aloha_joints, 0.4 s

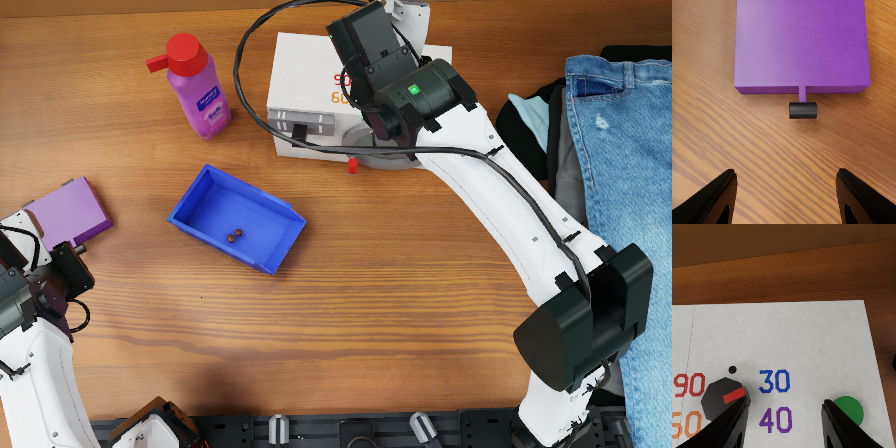R joints 32 111 106 -49 29 32, 464 -61 245, 70 -16 -70, -19 -98 3, 36. L joints 36 65 39 -30 3 5, 236 419 118, 48 29 -83, 52 -85 0, 48. Camera 28 28 894, 33 -1 -95, -2 -100 0
[0.637, 1.141, 0.675, -0.518, 0.049, 0.091, 0.52, 0.560, 1.945, 1.848, -0.851, 0.514, 0.563, 0.39]

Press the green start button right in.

[0.637, 1.141, 0.675, -0.518, 0.049, 0.091, 0.53, 0.409, 1.828, 1.643, -0.725, 0.166, 0.178, 0.17]
